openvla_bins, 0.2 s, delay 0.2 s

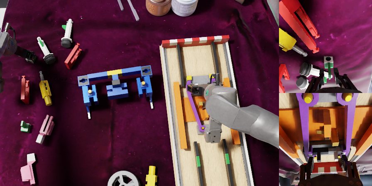R 195 -22 1120, -4 -20 98, -100 8 -3, 63. L -355 -118 1161, 9 7 99, -95 -31 11, 23. Camera 1113, 0 -32 -95

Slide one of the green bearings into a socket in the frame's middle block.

128 128 128 128 128 128 224 128 128 128 128 129 129 0
